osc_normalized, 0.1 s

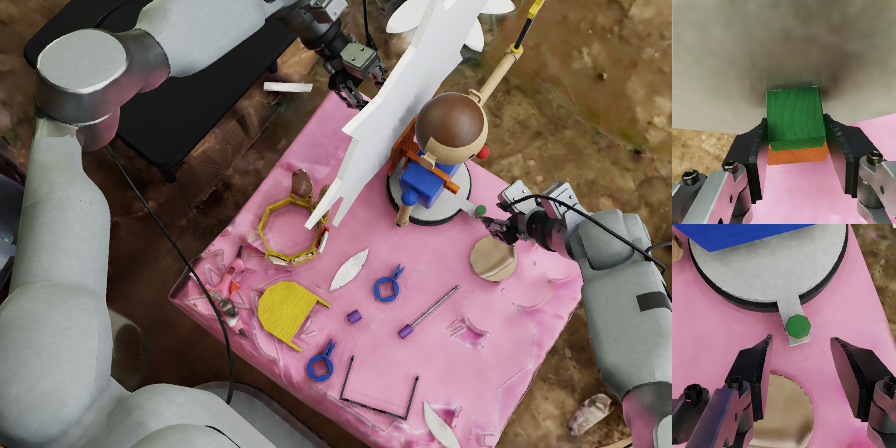R 595 2 80, 10 49 -87, 98 -19 0, 41. L 582 240 195, 4 -72 -70, -100 -4 -2, 34. Camera 158 -1 1275, 20 16 -97, 64 -77 0

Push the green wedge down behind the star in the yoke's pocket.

[0.000, 0.000, 0.000, 0.000, 0.000, 0.000, 0.20, 0.000, -0.002, -0.016, 0.000, 0.000, 0.000, 1.00]
